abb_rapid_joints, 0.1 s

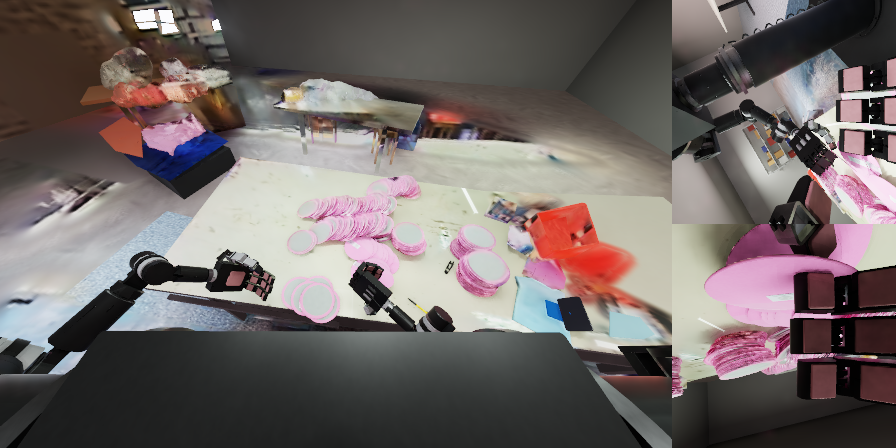R joints 96 -90 -102 -62 -56 -40 -16, 495 -168 90, 44 38 -81, 86 8 50, 2, tips -19 94 159, -32 92 123, -38 112 101, -34 133 78. L joints 53 42 130 91 -73 -65 94, 424 277 242, 60 -80 6, 41 37 83, 60, tips -25 -97 159, -21 -160 172, -29 -182 148, -29 -198 118. Torso joints 17. Base. Camera 108 -2 932, 65 0 -76, 0 -100 0
T_ROB_R: MoveAbsJ [96.2,-90.2,-102.3,-61.6,-56.4,-40.1,-16.0], vmax, fine, tool0;
T_ROB_R: g_MoveTo 2.2;
T_ROB_R: Set_thumb [-18.5,93.8,159.3];
T_ROB_R: Set_index [-31.8,91.5,122.7];
T_ROB_R: Set_middle [-37.6,112.1,100.6];
T_ROB_R: Set_ring [-34.2,132.8,77.8];
T_ROB_L: MoveAbsJ [53.2,42.2,129.9,91.2,-73.1,-65.3,93.6], vmax, fine, tool0;
T_ROB_L: g_MoveTo 60.1;
T_ROB_L: Set_thumb [-24.6,-97.2,158.6];
T_ROB_L: Set_index [-20.8,-159.5,171.5];
T_ROB_L: Set_middle [-28.8,-181.8,147.7];
T_ROB_L: Set_ring [-28.6,-198.1,118.1];
Set_torso [17.0];
Set_base [0.0,0.0,0.0];

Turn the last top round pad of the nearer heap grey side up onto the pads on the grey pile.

T_ROB_R: g_MoveTo 1.7;
T_ROB_R: Set_thumb [-18.7,93.8,159.2];
T_ROB_L: g_MoveTo 59.4;
T_ROB_L: Set_thumb [-24.9,-97.0,158.8];
T_ROB_L: Set_index [-20.3,-160.2,172.0];
